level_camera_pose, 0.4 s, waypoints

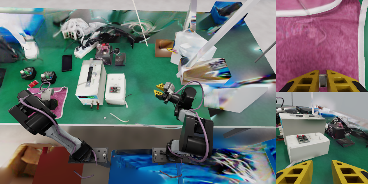R 119 703 432, -85 5 53, 51 -20 84, 24. L -531 878 425, 2 84 54, 100 -4 2, 9. Camera 895, 2 86 51, 100 -2 0
R530676358415505553551480584024 L367720356502584554600496502009

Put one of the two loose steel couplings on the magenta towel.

R530676358415504553551480583024 L365719358501583556600499501025
